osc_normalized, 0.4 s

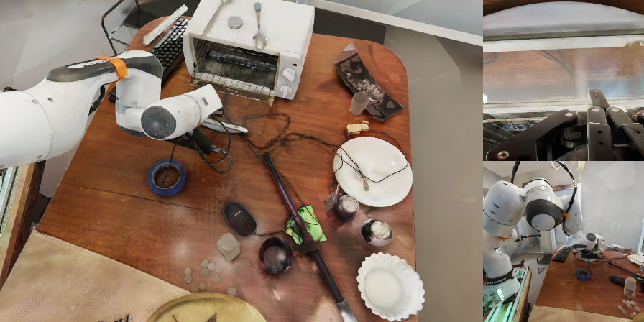R 659 223 72, 28 65 -71, -91 42 3, 0. Camera 711 -364 836, 3 45 -89, 100 -7 0

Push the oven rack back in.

[0.003, 0.014, -0.027, 0.000, 0.000, 0.000, 1.00]
